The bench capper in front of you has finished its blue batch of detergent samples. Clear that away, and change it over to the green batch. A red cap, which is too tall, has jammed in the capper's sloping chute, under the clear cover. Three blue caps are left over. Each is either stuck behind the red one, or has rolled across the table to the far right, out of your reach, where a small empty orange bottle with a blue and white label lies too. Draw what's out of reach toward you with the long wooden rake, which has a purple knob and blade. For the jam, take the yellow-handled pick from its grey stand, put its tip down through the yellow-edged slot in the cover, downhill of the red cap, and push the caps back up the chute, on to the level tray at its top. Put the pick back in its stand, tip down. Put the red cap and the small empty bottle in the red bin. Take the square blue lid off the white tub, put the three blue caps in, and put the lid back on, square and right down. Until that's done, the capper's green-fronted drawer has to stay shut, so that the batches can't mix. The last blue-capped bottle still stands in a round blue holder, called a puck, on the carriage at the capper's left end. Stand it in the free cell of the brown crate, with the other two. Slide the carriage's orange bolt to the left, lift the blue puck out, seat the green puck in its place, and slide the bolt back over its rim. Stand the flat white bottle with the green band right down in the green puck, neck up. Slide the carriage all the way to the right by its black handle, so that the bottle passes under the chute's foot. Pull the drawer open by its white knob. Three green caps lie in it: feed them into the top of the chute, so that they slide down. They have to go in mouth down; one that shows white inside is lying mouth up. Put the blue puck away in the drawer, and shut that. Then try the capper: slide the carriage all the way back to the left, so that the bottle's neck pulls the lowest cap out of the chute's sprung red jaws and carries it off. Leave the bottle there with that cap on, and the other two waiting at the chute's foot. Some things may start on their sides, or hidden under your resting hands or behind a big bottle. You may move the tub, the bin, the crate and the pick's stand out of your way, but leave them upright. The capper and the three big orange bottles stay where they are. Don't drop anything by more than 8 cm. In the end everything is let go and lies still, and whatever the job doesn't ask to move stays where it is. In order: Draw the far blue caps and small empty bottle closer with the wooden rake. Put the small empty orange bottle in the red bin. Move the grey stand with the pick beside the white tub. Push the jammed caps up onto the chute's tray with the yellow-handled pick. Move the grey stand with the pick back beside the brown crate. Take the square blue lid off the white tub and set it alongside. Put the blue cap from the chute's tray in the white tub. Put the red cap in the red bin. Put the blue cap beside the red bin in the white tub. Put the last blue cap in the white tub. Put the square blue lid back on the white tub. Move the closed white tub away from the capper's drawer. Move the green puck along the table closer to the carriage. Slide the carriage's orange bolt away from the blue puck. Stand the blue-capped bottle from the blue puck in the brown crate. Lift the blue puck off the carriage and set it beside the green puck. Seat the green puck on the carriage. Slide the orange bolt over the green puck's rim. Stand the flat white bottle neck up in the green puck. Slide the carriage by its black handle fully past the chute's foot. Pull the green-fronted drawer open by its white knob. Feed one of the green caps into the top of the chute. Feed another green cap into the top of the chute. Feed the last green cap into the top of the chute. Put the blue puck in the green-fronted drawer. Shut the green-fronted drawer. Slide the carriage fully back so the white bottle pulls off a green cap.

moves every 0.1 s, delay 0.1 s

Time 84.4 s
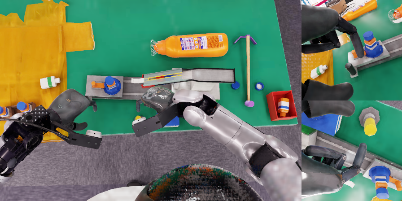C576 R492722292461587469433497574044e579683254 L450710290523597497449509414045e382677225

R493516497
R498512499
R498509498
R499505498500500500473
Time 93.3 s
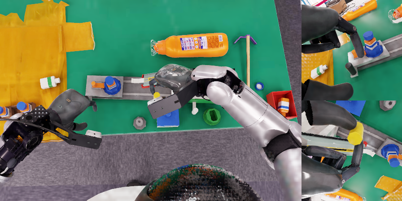C576 R502699301460587470432494573016e587676262 L450710290523597497449509415045e382677225

R459545469
R473535478
R487524488
R496512497
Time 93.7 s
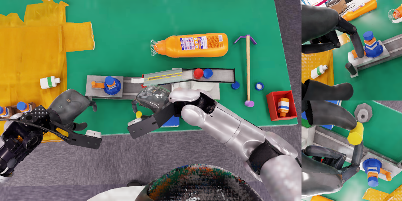C576 R490715291460586469432494573016e579682256 L450710290523597497449509415045e382677225

R498504497
hold
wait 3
R499500497
R499501495501501501500
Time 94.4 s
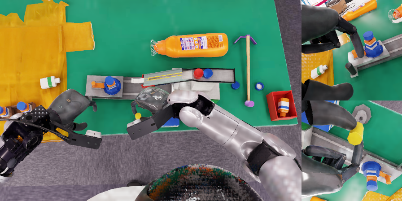C576 R489717291460586469432495573016e578682255 L450710290523597496449509415045e382677225

R500501496
R501503497
R501503500
R501503500
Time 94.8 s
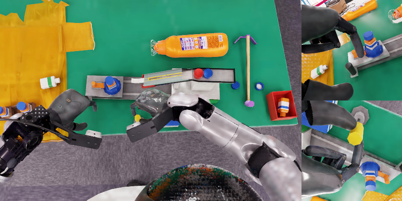C576 R489717289459586470433493574016e579683254 L450710290523597496449509415045e382677225

R501504500
R501504500
R501504500
R500505500
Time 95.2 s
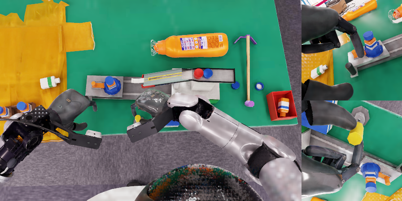C576 R489718289459586470433493574016e579683254 L450710290523597496449509415045e382677225

R500506500
R500505499
R500505499
R500506499
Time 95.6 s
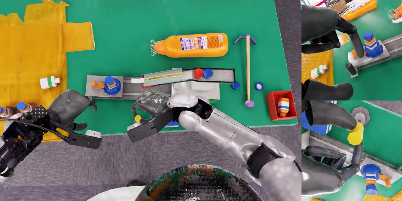C576 R489720289459586470433493574016e578683254 L450710290523597496449509415045e382677225

R500506500
R500506500
R500505500
R500505499
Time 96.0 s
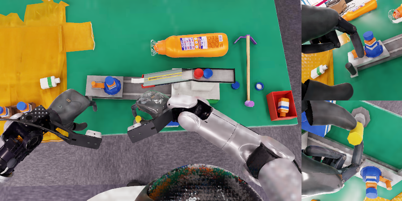C576 R489722290459586470433493574016e578684253 L450710290523597496449509415045e382677225

R500506499
R500506499
R500506500
R500505500
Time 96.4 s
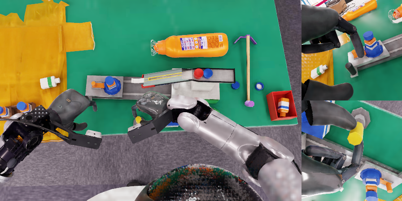C576 R489724289459586470433493574016e578684253 L450710290523597496449509415045e382677225

R500505500
R500506500
R500506499
R500505499
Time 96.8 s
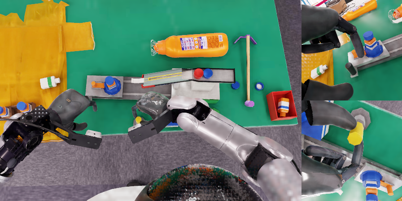C576 R489727290459586470433493574016e577684253 L450710290523597496449509415045e382677225

R500504499
R500502500
hold
hold
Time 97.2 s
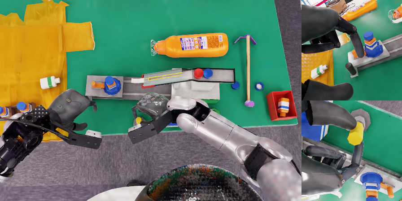C576 R489728289459586470433493574016e577684253 L450710290523597496449509415045e382677225

hold
R500499500500500500516
R500499500500500500516
R502497501500500500511
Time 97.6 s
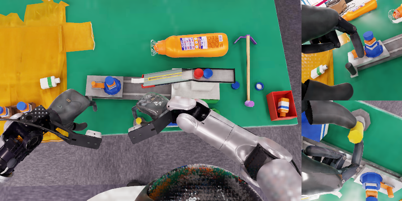C576 R489728289459586470433493574021e577684253 L450710290523597496449509415046e382677225

R503495502500500500507
R503484503500501500505 L516509497499494497500
R502474503 L532517495498487495500
R527477503504502496506 L547524489496484491500
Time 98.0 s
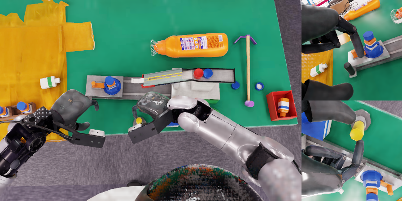C576 R489724289459586470433494574028e580684253 L453713290524597498455510411046e386680223

R555486503507505492506 L552527488495482490500
R568492502507507491508 L554528487494482490500
R568492500507506491507 L554527487495482490500
R567492500507506491509 L542521489496486492500
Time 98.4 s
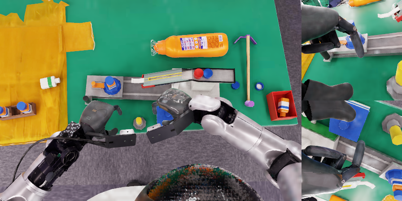C576 R510717291467592481437493577034e596682249 L473723288537593502482510402046e404691216

R567492501507506490507 L531516490497491494500
R567492500507506490508 L515508496499495497500
R567491501507506491507e542481473 L506503497e512502492
R553494501506505492506e531485477 Le509501494
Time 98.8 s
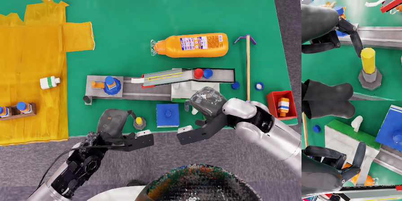C576 R536713292478597494442492581042e614676242 L484728286543590505494508401046e416694211

R538496499504504494500
R519498499502502497500
R507499500
hold
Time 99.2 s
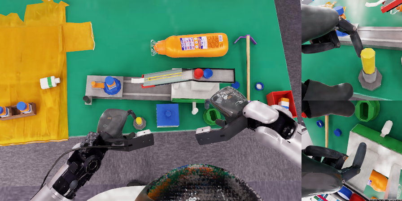C576 R549712293484599500445492583045e623671237 L484728286543590505494508400046e417695209

hold
hold
L509510506499500500496
L517520513
L514518511
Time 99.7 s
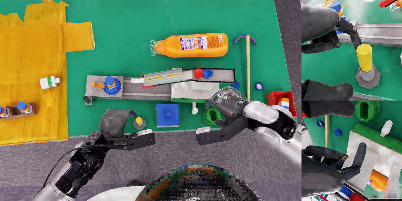C576 R549712292484599500445491583045e623671236 L486732287543590503494506400046e419695210

L506514505
L502511501
L502507501
L502503501501500500473
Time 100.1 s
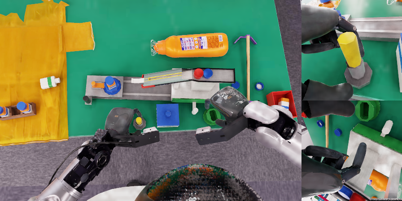C576 R549712293484599500445491583045e623671236 L488738289543590503494506400046e423695213

L501500502501500500473
L501499501501500500493
hold
hold
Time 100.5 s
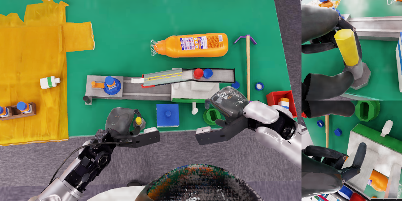C576 R549712293484599500445491583045e623671236 L489739289543590504494507400022e423695213

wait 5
L500497501502497499500
L501494500504495499500
L501486498502497499500
L501479498
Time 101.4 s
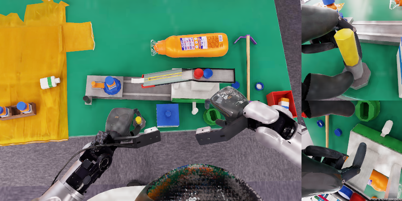C576 R549712293484599500445491583045e623671236 L489737289543590509498511401022e423695212

L472486503500494500500
L442496506500489500500
L428502505500487501500
L430500505500488501500e474492477
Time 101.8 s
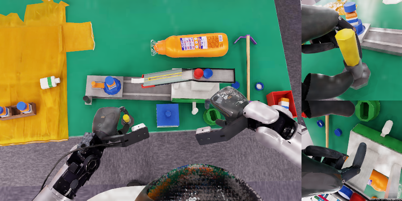C576 R549712293484599500445491583045e623671236 L475732290542589514509511401022e417694207

L430500505500488501500e477491479
L430500504500487500500
L430500504500487501500
L431499505499488501500
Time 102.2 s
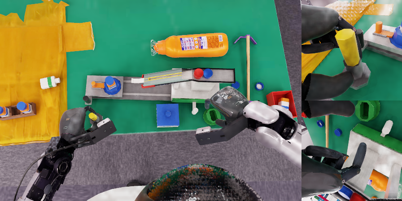C576 R549712293484599500445491583045e623671236 L446732292539589521527511404022e407691199

L431498506500488501500
L430499506500487501500
L439506504500489501500
L447511504500491501500
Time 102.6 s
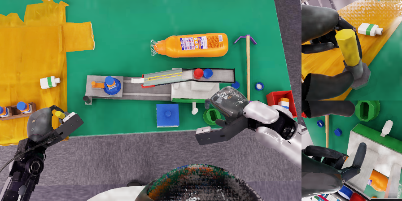C576 R549712293484599500445491583045e623671236 L419732293535590527543510410022e399687195

L471512501500495500500
L489510501
L499507501
L500504501
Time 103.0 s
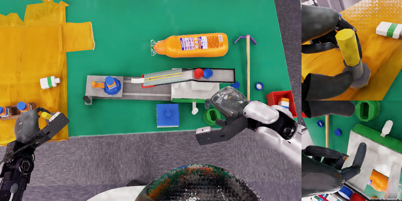C576 R549712293484599500445491583045e623671236 L408736293533590529549510413022e398686196

hold
hold
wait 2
R478507502501495498500 L500499501500500500516
R457513504502491495500 L500498500500500500516
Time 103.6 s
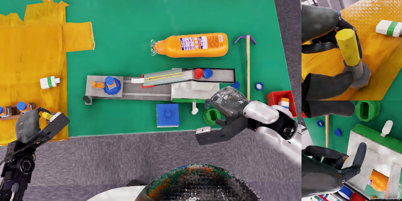C576 R548712293485599500444492583045e621672238 L409737294533590530549511413023e398686196

R437516505502487494500 L499497499500500500515
R429517507503486493500 L498497498499500500511
R441513506503489495505 L497484497499500501506
R457508504502491497505 L496470497
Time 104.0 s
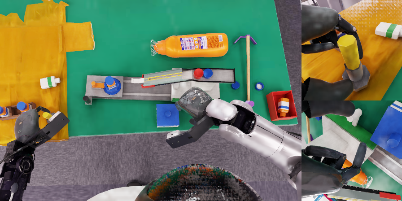C576 R525720294495600501431495572046e604679249 L409735294533590530549511413037e397686196

R480504503501495498500 L496465497
R493500501 L496465497
L506473495498515507506
L515480493497530514506
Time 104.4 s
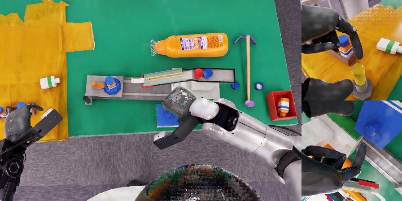C576 R517721294496600502427496568047e597680253 L408721293533590528545511411038e392682194

L518482494497535517507
L518481495497535518506
L513485497498526514505
L509489499499518509500
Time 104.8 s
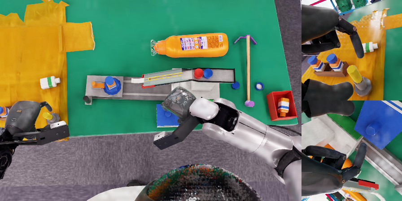C576 R517721294497600502427496568047e597680253 L416714290520597510497510401043e378673202

L505495499499509504500
L500498501
hold
hold
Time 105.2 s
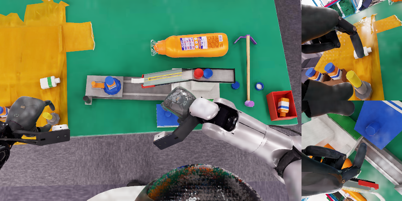C576 R517721294497600503427496568048e596680253 L418712290516598507485509402044e374670206

hold
R495512504500501500488
R491524509500501500488
R493524504
R497518501
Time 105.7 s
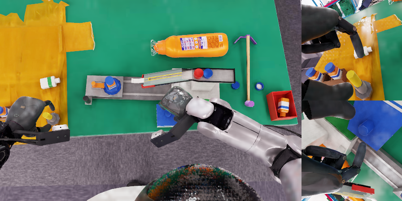C576 R515727296497600503427496569040e594680253 L418712290516599506485509402044e374670206

R499513499
R500510498
R500505499500500500473
R500502499500500500473
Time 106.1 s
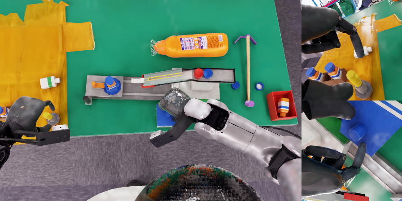C576 R515732297497600503427496569030e592681253 L417712290516599506485509402044e374670206

R500501499500500500494
hold
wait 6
R500497499501500501500
R501493500
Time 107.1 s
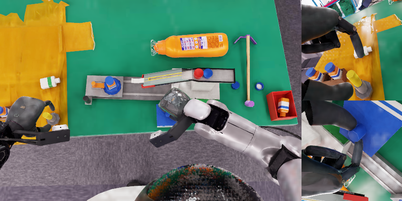C576 R515732296497600503427495568016e592681253 L417712290516599506485509402044e374670206

R501487502
R500482503
R476486502
R452494500
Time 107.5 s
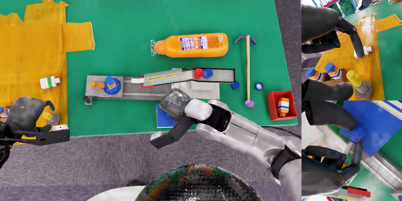C576 R514728295497600503427496569016e591681253 L417712290516599506485509402044e374670206

R440498496
R443500497
R465518499
R484536501e478506491
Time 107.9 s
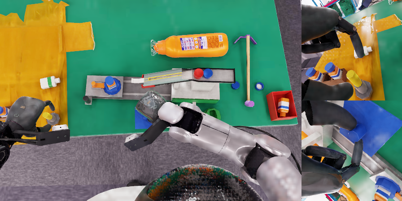C576 R494730293496600504427495569016e575683254 L417712290516599506485509402044e374670206

R498532500e488506490
R498515498
R498505502
R499504502
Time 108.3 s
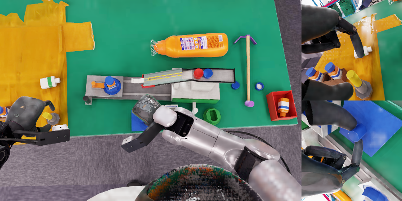C576 R492741293496600504427495569016e570685252 L417712290516599506485509402044e374670206

R499501501
R499499502
R499498502
R499498502
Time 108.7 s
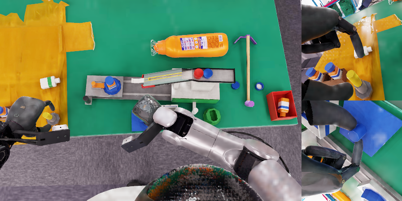C576 R491742293496600504427495569016e569685252 L417712290516599506485509402044e374670206

R499498502
R499498502
R499498502
R500499502
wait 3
R500499500501500500516
R500498500501500500516
R500497499500500501516
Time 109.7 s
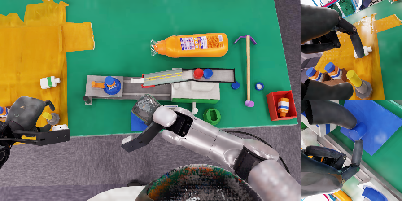C576 R491741294496600505427494568020e569685252 L417712290516599506485509402044e374670206

R501496499500500500511
R501480499499500500506
R501465499
R500453489500503501505
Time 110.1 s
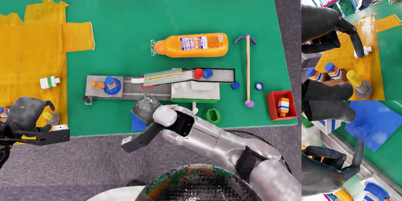C576 R491735293496600504427495568031e571685251 L417712290516599506485509402044e374670206

R500448476499506502505
R504450475498507503506e495516471
R510454482498507503505e489516469
R521463497497508504505
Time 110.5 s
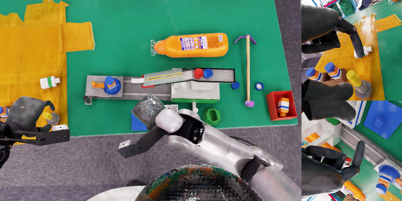C576 R494714286496600503433495574035e572688247 L417712290516599506485509402045e374670206

R532470511498507504500
R544477524498508502506
R549480530498508502505e516498505
R551480534499508502506e518495509
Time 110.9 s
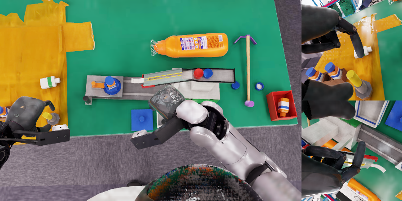C576 R507702292491600500441495581039e575689244 L417712290516599506485509402045e374670206

R551480534499508501505
R552480534499508501506
R552480534499508502505
R553480534499508501505
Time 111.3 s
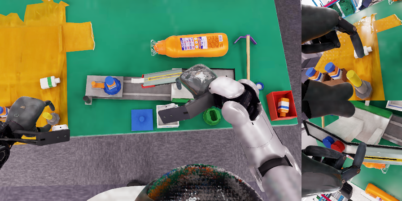C576 R527694306488599498450496587044e584685250 L417712290516599506485509402045e374670206

R553480534498508501505
R542484527499506500505
R530488519500504500500
R514494509
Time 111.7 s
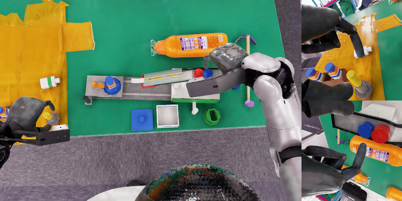C576 R545687319486599497458497591047e595678256 L417712290516599506485509402045e374670206

R505498503e508495502
Re505497500
R502501500
hold
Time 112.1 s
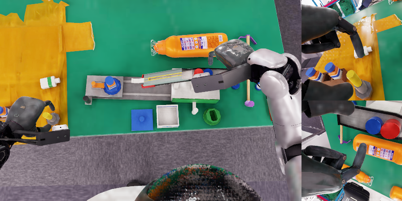C576 R547686320486599497459496591047e598676257 L417712290516599506485509402045e374670206

hold
hold
R496513504500500500492
R491525509500500500492
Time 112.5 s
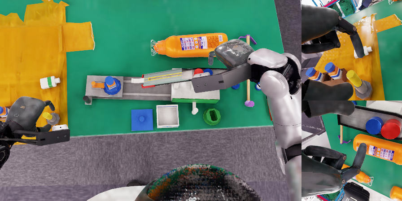C576 R547687321486599498459496591047e598676257 L417712290516599506485509402045e374670206

R494527505
R498522500
R500515499e509497498
R500509499e509495500
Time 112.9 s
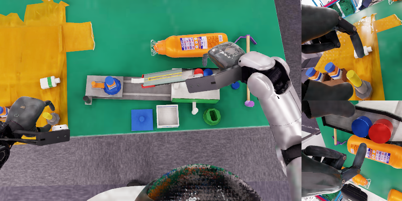C576 R545696323485599498459496591044e599676256 L417712290516599506485509402045e374670206

R502502500500501499481
R501500500500500500481
R499500499500500500495
hold
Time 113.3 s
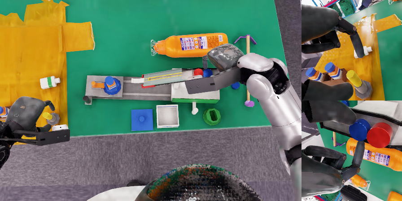C576 R545697323486599498460497591027e601675256 L417712290516599506485509402045e374670206

hold
hold
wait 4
R501496500
R502493501502500501500
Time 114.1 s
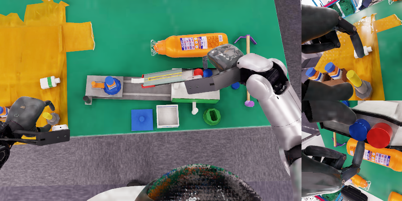C576 R545697322486599497460497592027e601675256 L417712290516599506485509402045e374670206

R501488502
R502486501
R493498475
R484512450
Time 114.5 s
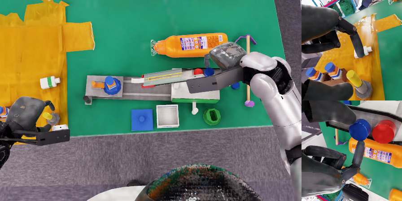C576 R545693321486599500460495592027e601676254 L417712290516599506485509402045e374670206

R480524436e498529453
R481524436e497525450
R482524438
R481524440
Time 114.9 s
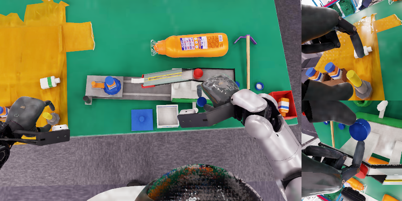C576 R539701297486599500460494592027e600686238 L417712290516599506485509402045e374670206

R480525458
R478527474e482511471
R477529502e475510492
R474531520
